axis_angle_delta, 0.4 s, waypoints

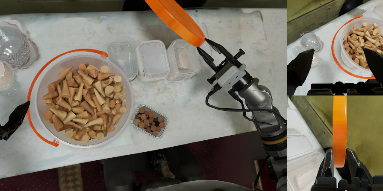R 361 -67 209, 76 63 -15, 55 -51 67, 21. L 232 346 279, 69 -38 -62, -47 -88 2, 82. Camera 153 199 704, 17 -21 -96, -4 -98 21

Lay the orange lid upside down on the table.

right position: -1.4 -12.5 -3.1; rotation: 0.66 0.63 -0.41 37.8; gripper: 0.0
left position: 0.0 0.0 0.0
